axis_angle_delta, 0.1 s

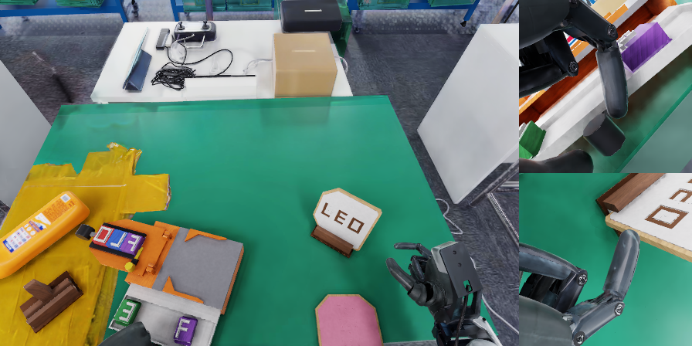R 370 -306 151, 55 78 -30, 74 -62 -27, 37, tips 80 128 64, 55 134 145, 33 95 74, 11 104 76, -11 113 68. L 216 193 24, 34 -9 -93, -19 97 -17, 25, tips 47 -127 87, 4 -131 147, -10 -96 73, -31 -98 75, -50 -97 68. Camera 153 -23 734, 59 -2 -81, -2 -100 1

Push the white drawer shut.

right position: 0.0 0.0 0.0; gripper: 4.0; thumb: 0.0 0.0 0.0; index: 0.0 0.0 0.0; ring: 0.0 0.0 0.0
left position: -0.1 0.0 0.0; rotation: 0.49 0.43 -0.76 0.2; gripper: 2.6; thumb: 0.0 0.0 -0.1; index: 0.0 0.1 0.0; middle: 0.0 0.0 0.0; little: 0.0 0.0 0.0
